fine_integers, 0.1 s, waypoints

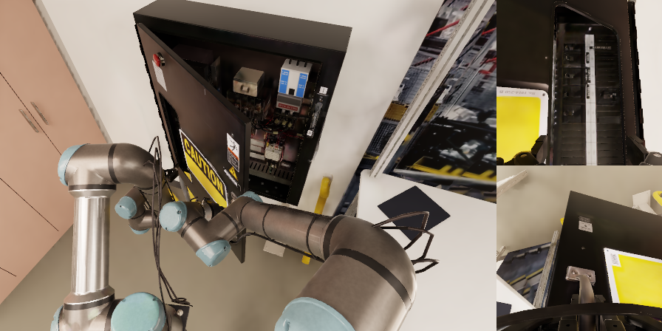R 365 101 44, 54 -36 -76, 56 83 -1, 20. L 646 418 -38, 96 -22 -18, 22 97 0, 87. Camera -122 9 868, 66 4 -75, 9 -100 3
36523,10143,4401,7087,23489,-2705,1998,64648,41810,-3844,1976,17401,-1637,8715

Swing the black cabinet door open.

36378,10567,4305,7154,23496,-2638,7,64600,41808,-3903,1973,17408,-1657,8729
